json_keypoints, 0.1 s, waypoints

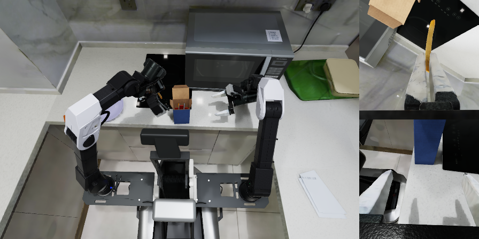R 370 -175 127, -6 94 -35, 100 7 0, 97. L 341 95 265, 59 -12 -80, -33 87 -37, 7. Camera -147 -36 888, 49 3 -87, 4 -100 -2
{"right": {"points": [377.4, -287.7, 168.5, 311.8, -179.3, 126.7, 428.4, -171.5, 127.1]}, "left": {"points": [269.3, 109.0, 360.2, 336.0, 106.8, 259.5, 345.0, 83.0, 269.8]}}

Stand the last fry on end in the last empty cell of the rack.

{"right": {"points": [377.1, -288.3, 168.2, 310.9, -179.9, 126.5, 428.5, -172.3, 126.1]}, "left": {"points": [257.1, 55.2, 357.5, 331.0, 54.9, 262.4, 333.7, 34.3, 266.9]}}
